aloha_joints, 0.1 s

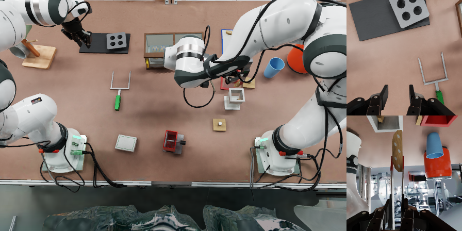R joints 28 19 39 -116 -33 59 -12, 255 -319 284, 2 -96 -28, 100 1 3, 27. L joints 34 -22 -49 -141 -19 123 14, 427 416 241, 0 0 -100, -25 -97 0, 41. Camera -234 -27 1034, 36 1 -93, 1 -100 -1
[0.602, -0.382, -0.853, -2.456, -0.332, 2.150, 0.246, 0.46, 0.484, 0.332, 0.673, -2.032, -0.573, 1.026, -0.210, 0.30]

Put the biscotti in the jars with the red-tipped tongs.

[0.602, -0.382, -0.853, -2.456, -0.332, 2.150, 0.246, 0.45, 0.487, 0.348, 0.675, -2.041, -0.531, 1.014, -0.195, 0.28]
